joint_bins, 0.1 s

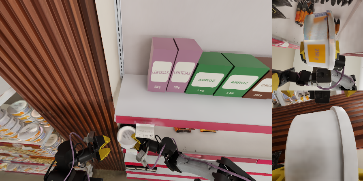R joints 52 82 28 57 -25 -79, 196 44 220, 24 97 4, 16 -8 98, 48. L joints -1 14 26 -29 56 -81, 146 169 241, 51 -84 -17, 17 -9 98, 94. Camera -56 29 852, 71 3 -71, 6 -100 3

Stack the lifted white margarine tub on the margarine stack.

128 128 128 128 128 128 15 119 128 126 135 119 123 255
